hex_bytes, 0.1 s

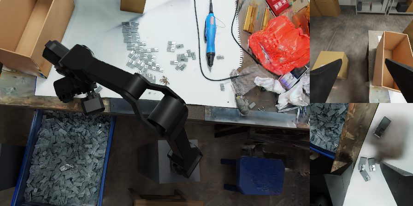R -77 788 215, 2 100 -1, -35 2 94, 53. L -398 512 321, -2 64 77, 100 1 2, 85. Camera 803, 17 96 22, 98 -18 0

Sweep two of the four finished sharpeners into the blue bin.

7FD80380C80880A80ED2B80080080080080080001C
